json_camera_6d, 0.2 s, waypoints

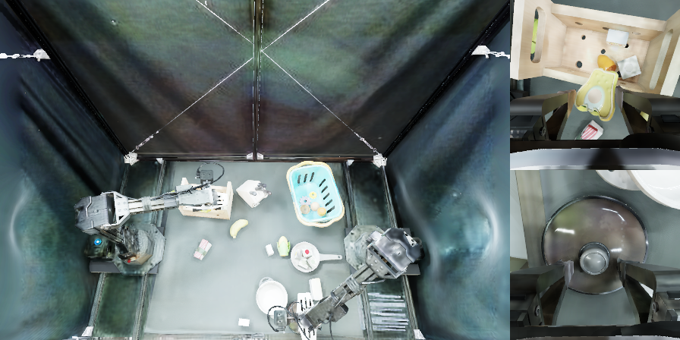R 179 541 1063, -1 44 90, -3 -90 44, 42. L -193 142 1138, -19 22 96, 98 -3 20, 46. Camera 1225, 1 -44 -90
{"right": {"position": [0.179, 0.541, 1.063], "rotation": [-0.999, 0.024, -0.025, -0.033, -0.896, 0.442], "gripper": 0.042}, "left": {"position": [-0.193, 0.142, 1.138], "rotation": [-0.073, -0.975, 0.212, 0.980, -0.030, 0.199], "gripper": 0.046}}

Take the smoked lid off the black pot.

{"right": {"position": [0.179, 0.540, 1.061], "rotation": [-1.000, 0.020, -0.024, -0.028, -0.895, 0.446], "gripper": 0.045}, "left": {"position": [-0.168, 0.169, 1.109], "rotation": [-0.048, -0.970, 0.240, 0.988, -0.011, 0.154], "gripper": 0.003}}
